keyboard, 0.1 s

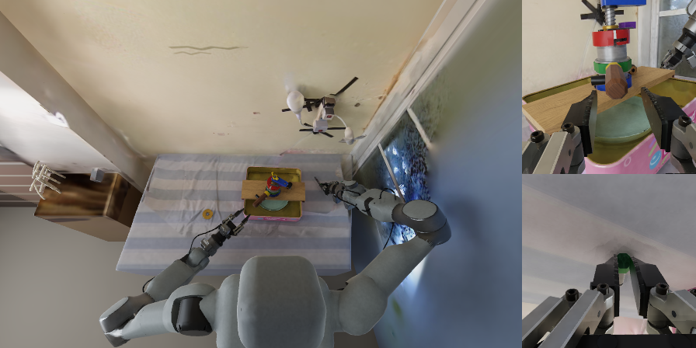R 313 1281 542, -30 80 51, -86 0 -51, 14. L -86 1157 351, 71 -1 70, 70 0 -71, 36. Camera 1293, -1 90 43, 100 1 0

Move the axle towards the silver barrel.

R> z33
